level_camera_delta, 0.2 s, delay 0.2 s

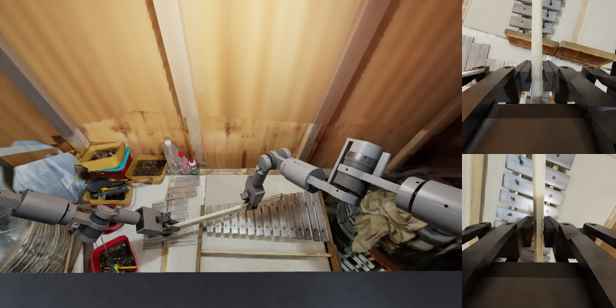R 82 971 420, -10 99 -1, -29 -2 96, 14. L -244 974 319, 45 88 16, 30 2 -95, 15. Base. Camera 1110, 0 80 59, 100 0 0

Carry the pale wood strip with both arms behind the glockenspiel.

R515500514502501500486 L514501518502501500485 B500500500
